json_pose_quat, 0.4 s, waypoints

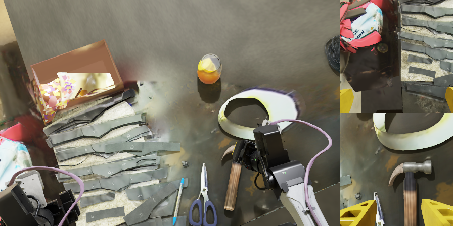R 255 -251 140, 51 -3 -86, -55 -78 -30, 45. L 280 273 315, 48 0 -88, 0 -100 0, 94. Camera 37 74 1275, 33 -14 -93, -39 -92 0
{"right": {"position": [0.255, -0.251, 0.140], "rotation": [0.077, -0.908, 0.325, -0.253], "gripper": 0.045}, "left": {"position": [0.280, 0.273, 0.315], "rotation": [0.002, -0.969, 0.001, -0.247], "gripper": 0.094}}

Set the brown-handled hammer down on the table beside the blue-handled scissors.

{"right": {"position": [0.252, -0.251, 0.145], "rotation": [0.077, -0.911, 0.322, -0.247], "gripper": 0.046}}
